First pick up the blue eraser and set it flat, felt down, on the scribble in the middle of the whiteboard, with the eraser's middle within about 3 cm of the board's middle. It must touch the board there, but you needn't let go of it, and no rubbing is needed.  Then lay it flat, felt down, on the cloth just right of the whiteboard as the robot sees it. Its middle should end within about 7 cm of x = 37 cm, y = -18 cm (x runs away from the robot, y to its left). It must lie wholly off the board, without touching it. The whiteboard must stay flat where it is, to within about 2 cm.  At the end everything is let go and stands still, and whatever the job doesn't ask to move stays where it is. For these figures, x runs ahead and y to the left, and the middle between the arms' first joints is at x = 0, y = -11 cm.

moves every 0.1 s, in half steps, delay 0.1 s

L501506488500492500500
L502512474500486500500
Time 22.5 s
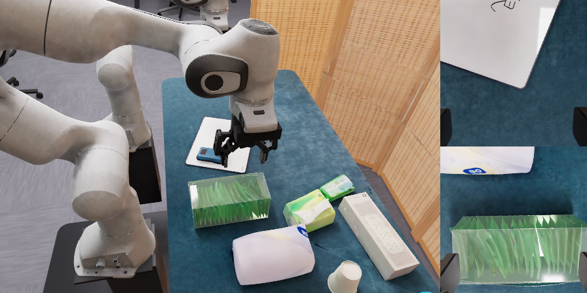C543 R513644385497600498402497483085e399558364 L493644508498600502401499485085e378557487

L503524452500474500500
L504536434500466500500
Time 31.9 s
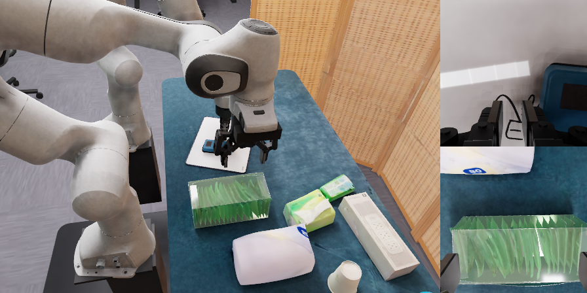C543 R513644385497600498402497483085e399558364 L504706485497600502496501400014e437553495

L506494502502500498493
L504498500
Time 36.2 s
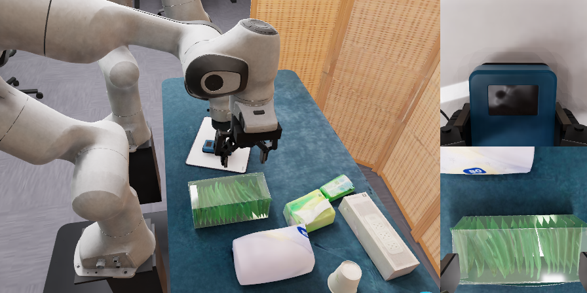C543 R513644385497600498402497483085e399558364 L502712472500600501485501401050e445556497

L496504502500500502460
L496504502500500502460
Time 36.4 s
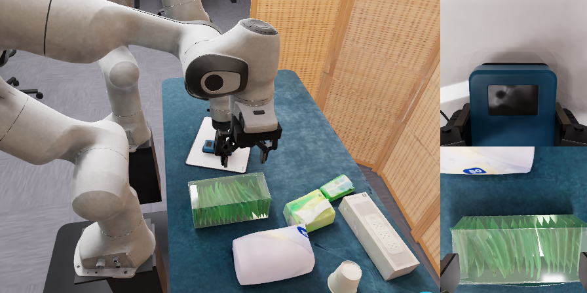C543 R513644385497600498402497483085e399558364 L502712472500600500486501401050e445556497

L496504502
L496504502
L496504502
L496504502
L496504502
L496504502
L496504502
L496504502
L496504502
L496504502
L496504502
L496504502
L498482502500498502490
L500460502500494502490
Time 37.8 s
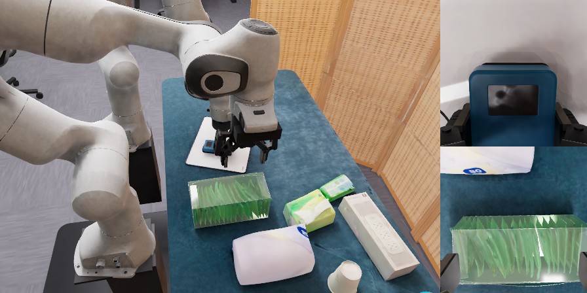C543 R513644385497600498402497483085e399558364 L502712472500600500486500401050e445556497

L508456533500488502490
L514454565504488500490
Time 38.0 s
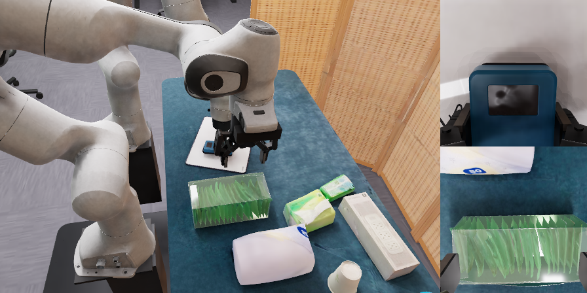C543 R513644385497600498402497483085e399558364 L503711470499600497489497401050e444556497

L515462585508490498490
L509484579508490500490
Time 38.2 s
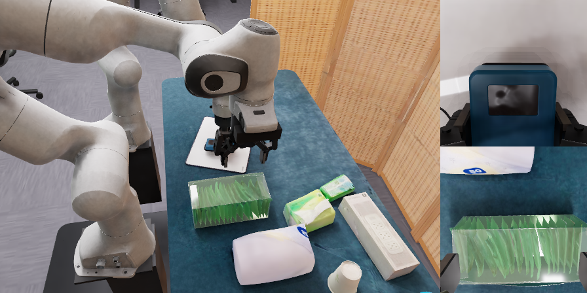C543 R513644385497600498402497483085e399558364 L505708473500600497493497400050e441555497

L500502560508492500490
L497514546506494502490
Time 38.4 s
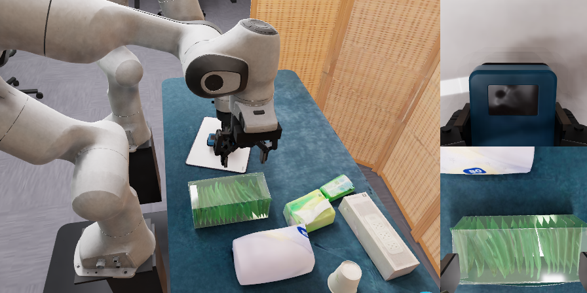C543 R513644385497600498402497483085e399558364 L506707479501600498497498400050e440554497

L496520534504494502490
L499518520502494502490
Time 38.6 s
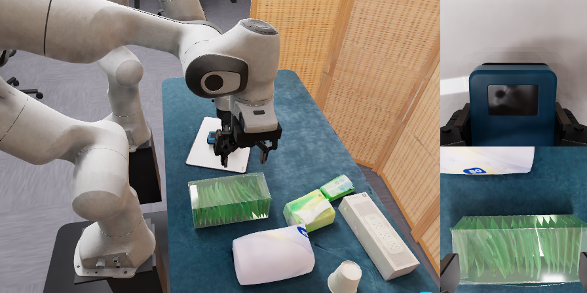C543 R513644385497600498402497483085e399558364 L506708482500600500498500400050e441555498

L502518508
L502516500
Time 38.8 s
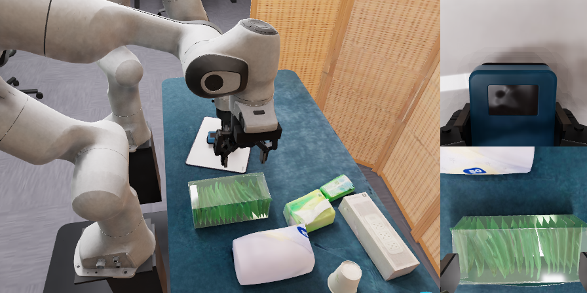C543 R513644385497600498402497483085e399558364 L506710485499600500500500400050e443555500

L504516496
L504516496
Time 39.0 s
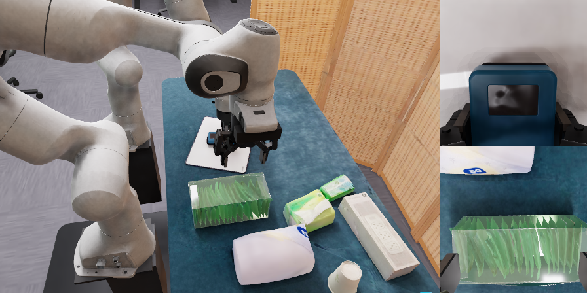C543 R513644385497600498402497483085e399558364 L506711485499600500500500400050e444556501

L502514496
L500514496
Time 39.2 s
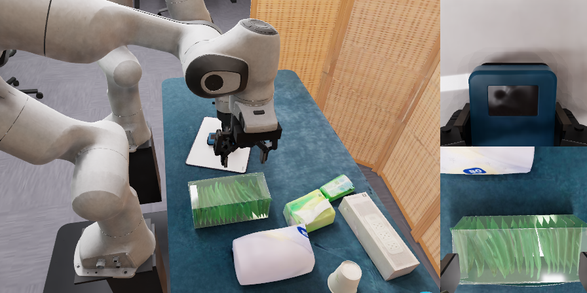C543 R513644385497600498402497483085e399558364 L506712485499600501500501400050e445556502

L498514496
L496514496
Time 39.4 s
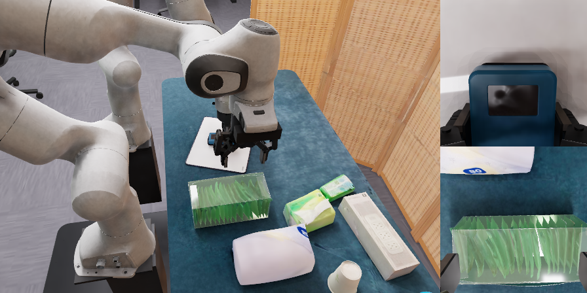C543 R513644385497600498402497483085e399558364 L506712485500600502500502400050e445557501

L496514496
L496514496
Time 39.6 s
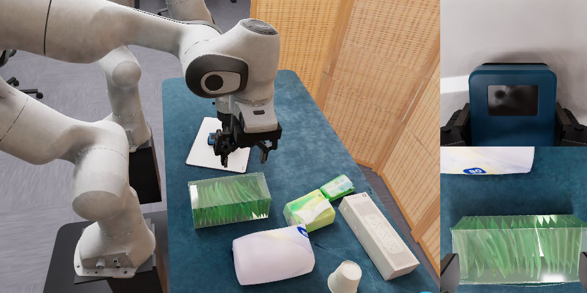C543 R513644385497600498402497483085e399558364 L506712485500600502500502400050e445557501

L496514496
L496514496
L496514496
L498488494
L500464494
L514446469496490502490
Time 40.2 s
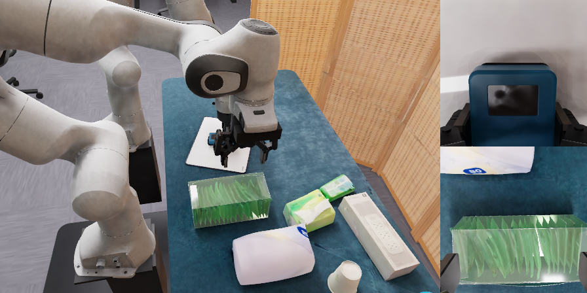C543 R513644385497600498402497483085e399558364 L507712484500600501501501400050e445556501

L525434455500486500490
L536438442506484500490
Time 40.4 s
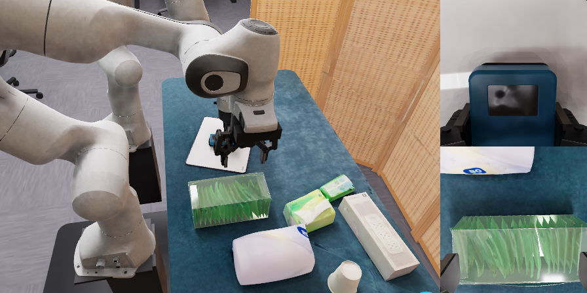C543 R513644385497600498402497483085e399558364 L508709481499600497505497400050e444556500

L538448434508484500490
L538462430508480500490
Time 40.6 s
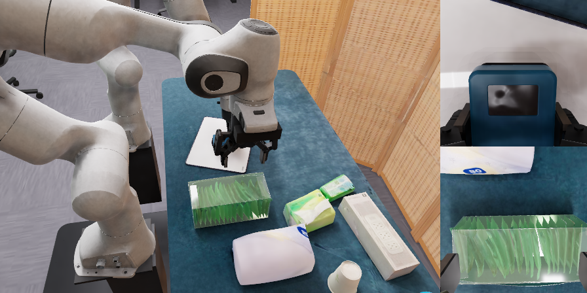C543 R513644385497600498402497483085e399558364 L512706476500600497509497400050e442555498

L539474424506478502490
L539484420504478502490
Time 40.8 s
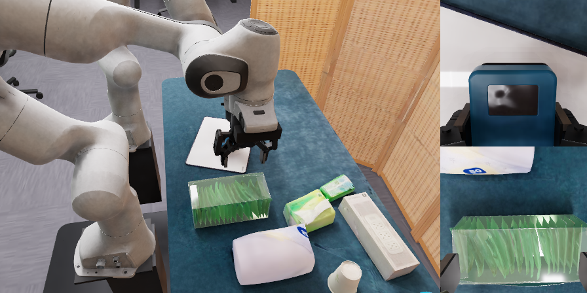C543 R513644385497600498402497483085e399558364 L515703470501600499514499401050e442555496

L541492422502478504490
L543500422502478504490
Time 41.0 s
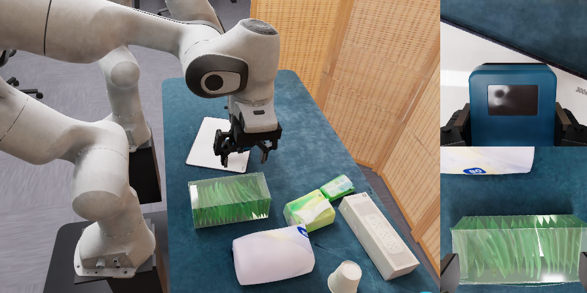C543 R513644385497600498402497483085e399558364 L518702464501600499520499402050e444556495

L547504423502476504490
L547506423502478504490
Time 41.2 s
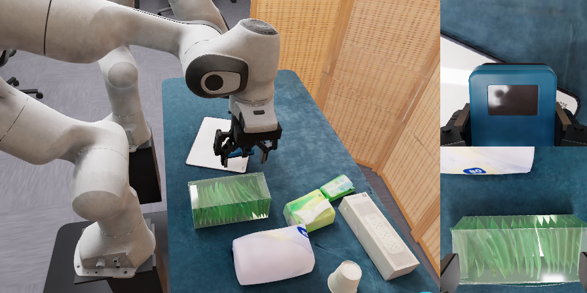C543 R513644385497600498402497483085e399558364 L521702458501600499525499403050e447557495

L547510419502478504490
L549514417502478504490
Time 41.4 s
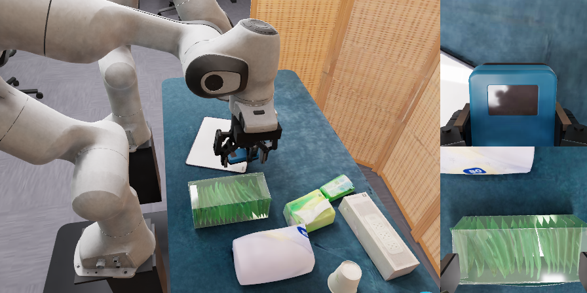C543 R513644385497600498402497483085e399558364 L524702452501600499531499405050e452559494

L549514419502478502490
L536510444502484502490
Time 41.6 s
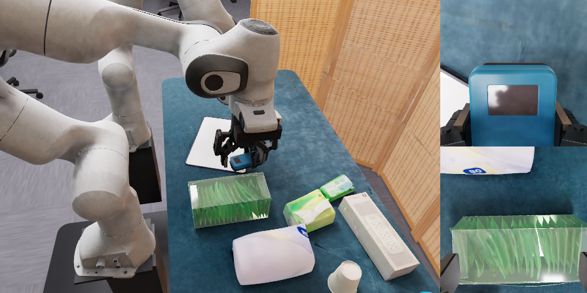C543 R513644385497600498402497483085e399558364 L528703446500600499537499407050e456562493

L531516456504488502490
L526520468504490502490
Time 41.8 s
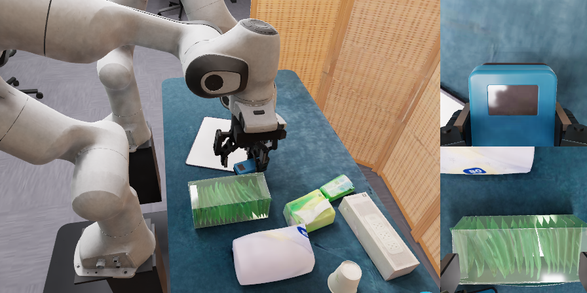C543 R513644385497600498402497483085e399558364 L530705441500600498541499409050e460564492

L524522471504490502490
L518514475504492502490
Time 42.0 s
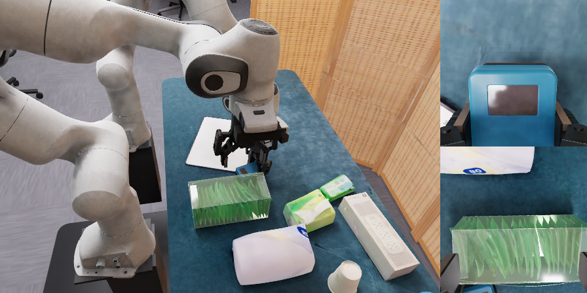C543 R513644385497600498402497483085e399558364 L532707439500600499544499410050e463567491

L513514483
L511512489
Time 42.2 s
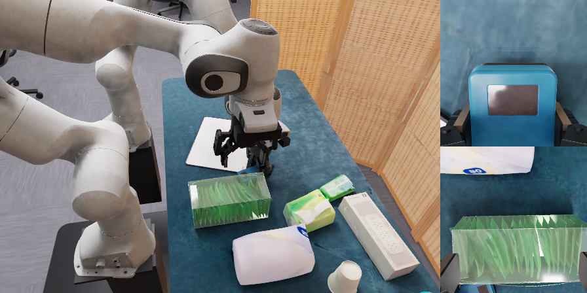C543 R513644385497600498402497483085e399558364 L533710437499600499546499411050e465569490

L508508493
L508508495
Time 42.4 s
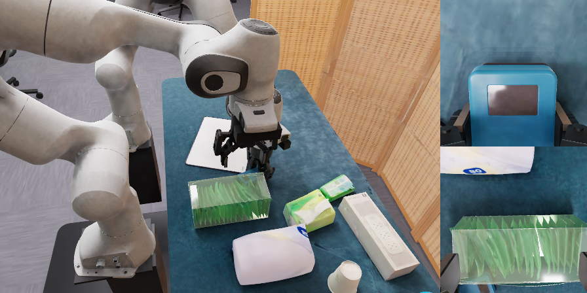C543 R513644385497600498402497483085e399558364 L533712437498600499546500411050e467570490

L506500494
L506502494
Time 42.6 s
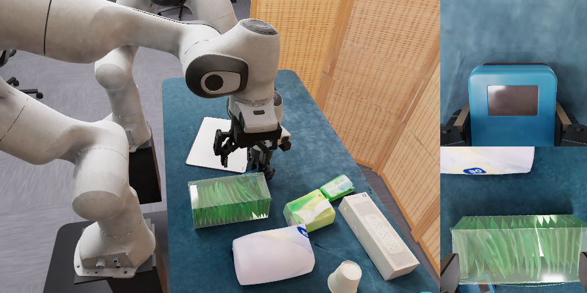C543 R513644385497600498402497483085e399558364 L533713437498600500547500412050e467571489

L504508494
L502514494
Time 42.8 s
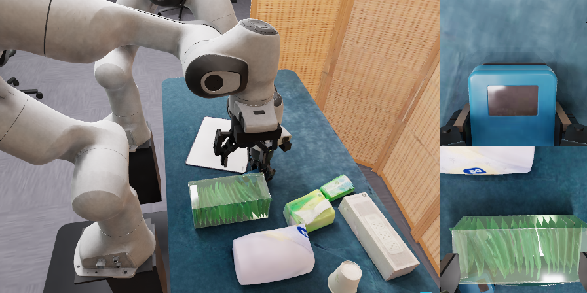C543 R513644385497600498402497483085e399558364 L534713437499600500547501412050e468571489

L502514494
L502514496
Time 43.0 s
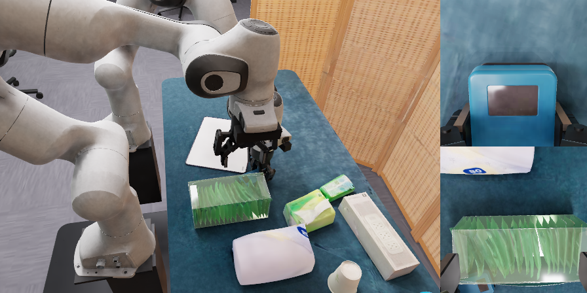C543 R513644385497600498402497483085e399558364 L534713437499600500546501411050e468571489

L500514496
L500514496
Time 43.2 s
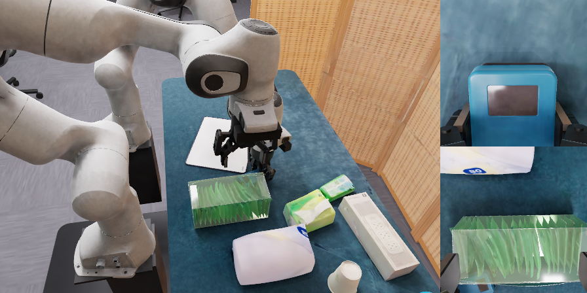C543 R513644385497600498402497483085e399558364 L534713436499600501546501411050e468571489

L500514496
L500514496
L500514496
L500514496
L500514496
L500510496498502500522
L500508496498502500522
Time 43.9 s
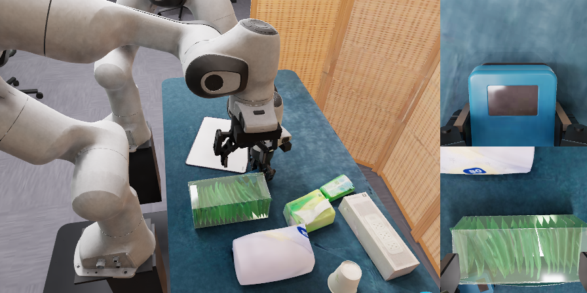C543 R513644385497600498402497483085e399558364 L534713436499600501546501411050e468571489

L500506498498502500522
L502498496498502500515
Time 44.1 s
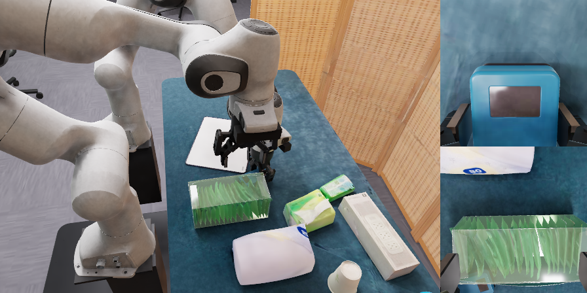C543 R513644385497600498402497483085e399558364 L534714437499600501546501411061e468571489

L504472492498502498507
L505448490
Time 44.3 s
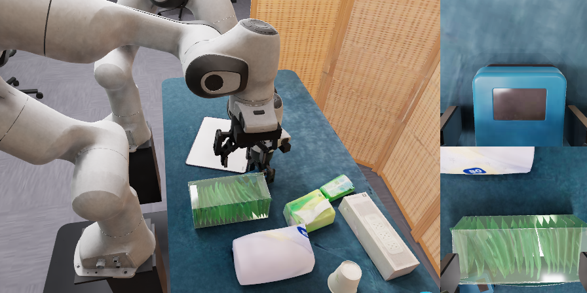C543 R513644385497600498402497483085e399558364 L533715437498600501547502412072e468572489

L504408492
L502370494
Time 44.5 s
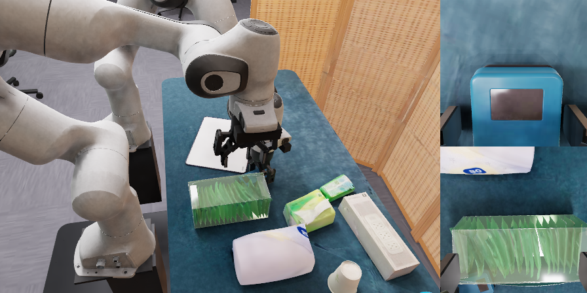C543 R513644385497600498402497483085e399558364 L534714437499600500547501412072e468571489

L498352500500504500513
L494348508502504498513
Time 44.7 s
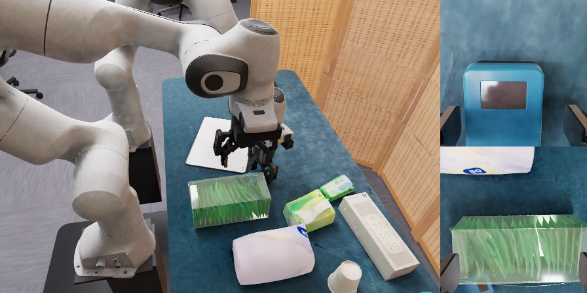C543 R513644385497600498402497483085e399558364 L535707435499600499548499412074e465569489

L487386511504506498509
L481426511504506500500
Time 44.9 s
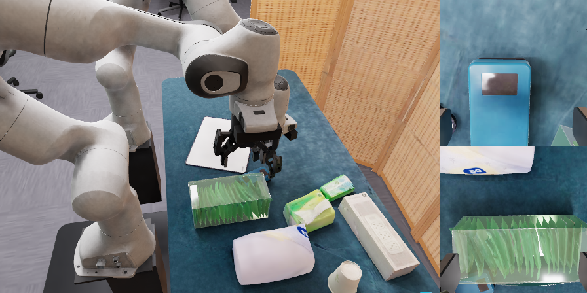C543 R513644385497600498402497483085e399558364 L537698435500600499548499412085e460565489

L475460510502506502500
L473480508500506504500
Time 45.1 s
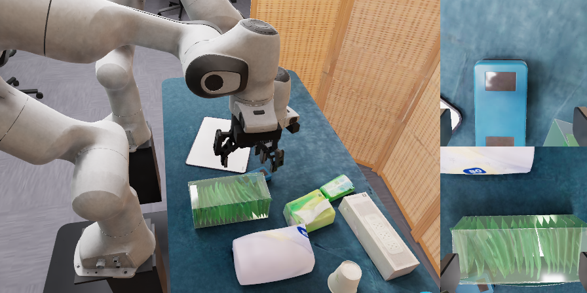C543 R513644385497600498402497483085e399558364 L537693435501600500548500412085e457562489

L473484508500506504500
L478484507500506504500
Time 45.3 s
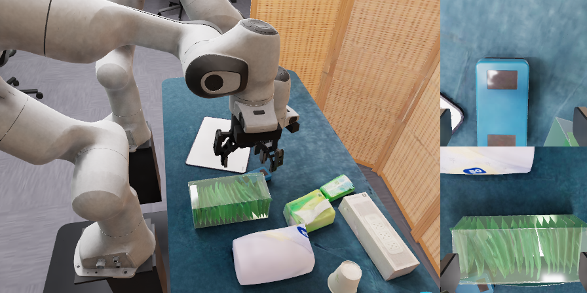C543 R513644385497600498402497483085e399558364 L537693435500600500548500412085e456562489

L482480507
L488480505
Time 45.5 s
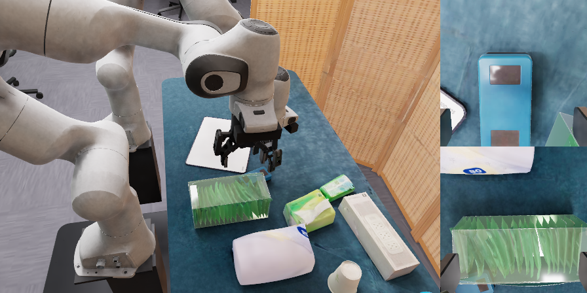C543 R513644385497600498402497483085e399558364 L535693436499600500546500411085e456562489

L492484503
L496492502
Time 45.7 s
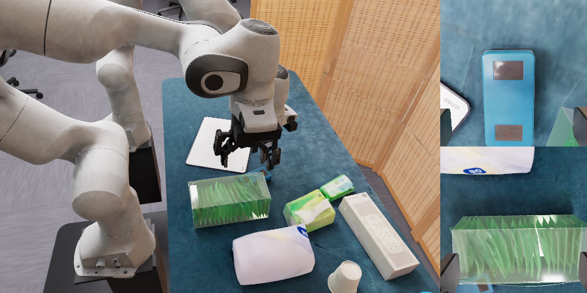C543 R513644385497600498402497483085e399558364 L534691436499600500546500411085e454561489

hold
hold
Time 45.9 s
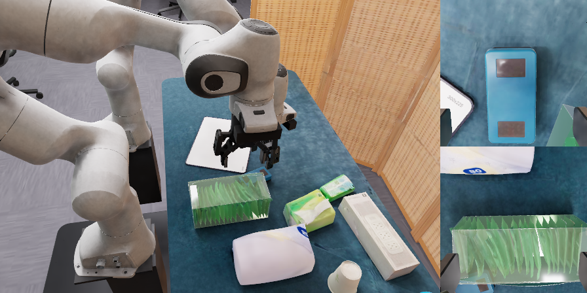C543 R513644385497600498402497483085e399558364 L534690436499600500545501411085e453560489

L502506498
L504506498
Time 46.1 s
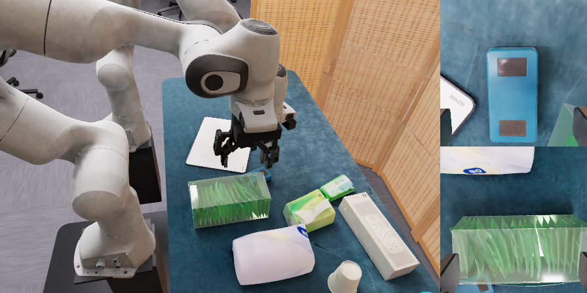C543 R513644385497600498402497483085e399558364 L533690436499600501545501411085e452560489

L504504498
L504504498
L504504496
L504504496
L504504496
L504504496
L504504496
L506502496
L506500496
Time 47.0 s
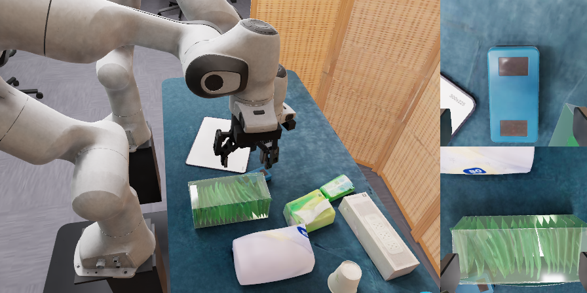C543 R513644385497600498402497483085e399558364 L533691436499600501545501411085e453560489

L506500496
L506500498
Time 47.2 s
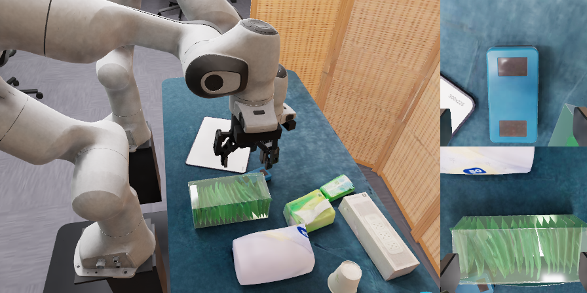C543 R513644385497600498402497483085e399558364 L534691436499600500545501411085e453560489

hold
hold
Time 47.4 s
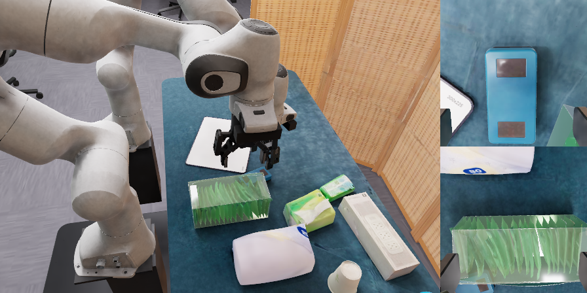C543 R513644385497600498402497483085e399558364 L534691436499600500546501411085e453560489

hold
hold
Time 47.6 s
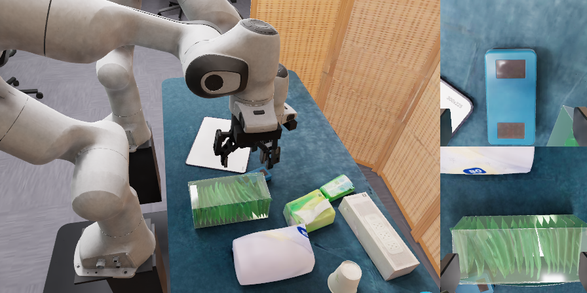C543 R513644385497600498402497483085e399558364 L534691436499600500546501411085e453560489

hold
hold
